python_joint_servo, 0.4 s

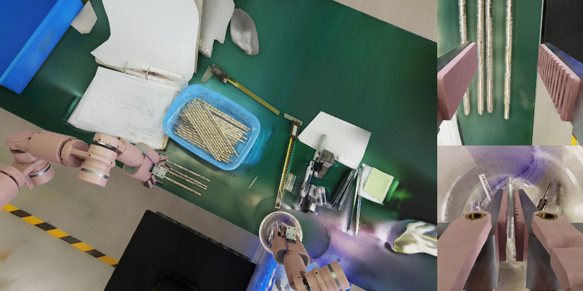R joints -58 72 67 -114 30 110 37, 401 -230 31, 32 8 -94, 23 -97 0, 4. L joints -135 -77 141 -105 -52 99 9, 389 181 84, 0 -20 -98, -100 -1 0, 44. Camera 354 -33 1045, 20 10 -98, 44 -90 0
right.servo_j([-1.016, 1.251, 1.168, -1.983, 0.530, 1.916, 0.651])
right.gripper.move(0.004)
left.servo_j([-2.362, -1.352, 2.465, -1.838, -0.909, 1.733, 0.155])
left.gripper.move(0.044)

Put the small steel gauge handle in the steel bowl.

right.servo_j([-1.018, 1.251, 1.167, -1.982, 0.529, 1.913, 0.651])
right.gripper.move(0.019)
left.gripper.move(0.045)
